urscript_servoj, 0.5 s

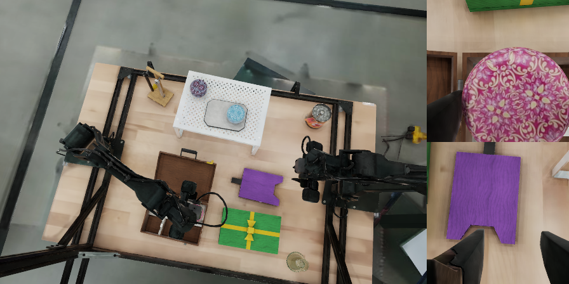R joints 2 54 59 -66 1 1, -1 -244 218, 0 46 -89, 100 0 0, 34. L joints -27 105 74 -36 -10 -20, -174 71 106, -4 -43 -90, -100 8 1, 61. Camera -198 -5 1147, 27 4 -96, 16 -99 0
servoj([0.0264, 0.9444, 1.0245, -1.1567, 0.0196, 0.0243]) # right
rq_move(148) # right
servoj([-0.4627, 1.8246, 1.2884, -0.6259, -0.1797, -0.3570]) # left
rq_move(59) # left

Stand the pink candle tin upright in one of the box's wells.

rq_move(147) # right
servoj([-0.4745, 1.8411, 1.2708, -0.5911, -0.1830, -0.3678]) # left
rq_move(95) # left
